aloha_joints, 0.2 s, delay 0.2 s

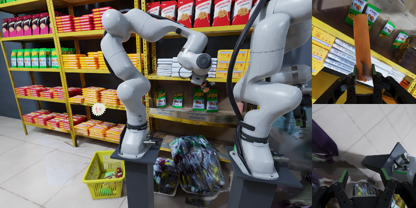R joints -49 -14 0 -157 -26 120 104, 131 -578 682, -50 -1 -87, -64 68 36, 82. L joints -96 -31 19 -154 90 102 27, 321 -35 925, 96 0 -28, -16 84 -52, 38. Camera -731 19 1032, 93 22 -29, 23 -97 -1
[-1.673, -0.546, 0.324, -2.691, 1.567, 1.785, 0.477, 0.42, -0.851, -0.245, 0.001, -2.740, -0.461, 2.094, 1.818, 0.91]

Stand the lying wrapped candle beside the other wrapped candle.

[-1.665, -0.396, 0.380, -2.660, 1.726, 1.886, 0.441, 0.28, -0.851, -0.245, 0.001, -2.740, -0.461, 2.094, 1.818, 0.91]
